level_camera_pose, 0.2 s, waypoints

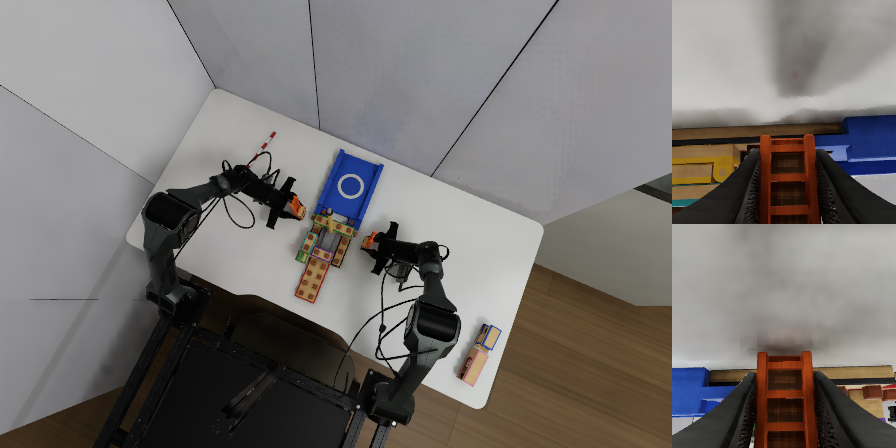R 95 1122 191, -66 71 26, -39 -2 -92, 31. L -118 1102 289, 66 72 -24, 38 -4 92, 31. Camera 1151, 0 97 22, 100 0 0
R524780298434571526461498408031 L471775322566572476538496592031

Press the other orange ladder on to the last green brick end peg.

R523779299434571526462499408000 L471775322566572476538496592000
